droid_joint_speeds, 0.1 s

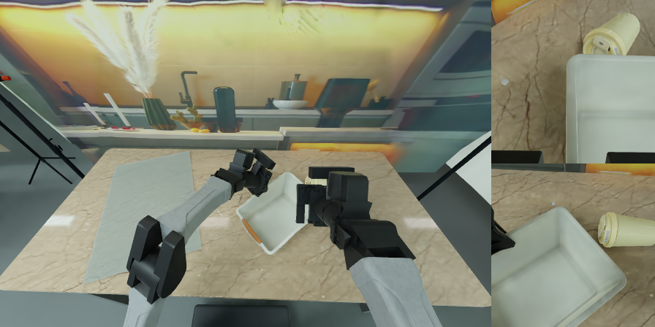R joints -1 73 71 -40 0 -1, 344 -229 225, 75 -1 -66, -1 -100 1, 74. L joints -28 132 116 -24 24 15, 505 -107 112, 43 -68 -60, -82 -57 6, 9. Camera 79 -45 700, 70 2 -72, 1 -100 -1

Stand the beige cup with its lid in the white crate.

[-0.12, 0.57, 0.66, -0.28, 0.02, -0.96, 0.00, 0.07, -0.48, -0.54, 0.15, -0.33, -0.41, 1.00]
